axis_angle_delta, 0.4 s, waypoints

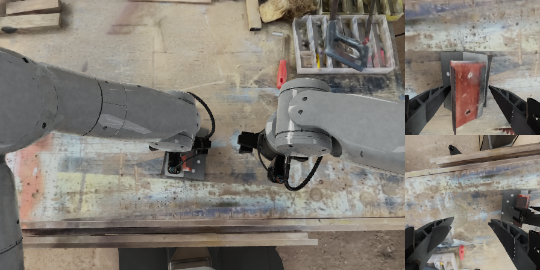R 278 -194 152, 0 0 -100, 22 98 0, 78. L 321 1 29, 1 0 -100, 18 98 0, 78. Camera 150 -29 839, 25 -3 -97, -8 -100 2

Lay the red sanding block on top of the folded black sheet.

right position: 0.0 0.0 0.0; rotation: -0.35 0.65 -0.68 0.1; gripper: 7.9
left position: -0.2 0.9 7.9; rotation: 0.09 0.92 0.38 1.9; gripper: 7.9
